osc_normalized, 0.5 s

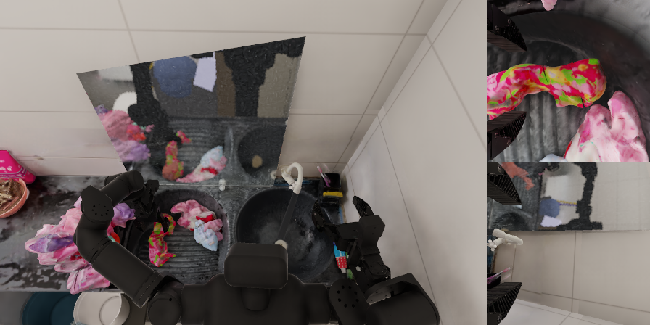R 268 -232 481, 95 12 -28, 13 -99 1, 105. L 345 407 -11, -20 0 -98, -5 -100 1, 85. Camera -102 47 1264, 53 -2 -85, -1 -100 2

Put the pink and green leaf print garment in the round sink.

[0.000, 0.000, 0.000, 0.000, 0.000, 0.000, -1.00, -0.034, 0.011, -0.263, 0.015, 0.005, 0.048, -0.62]
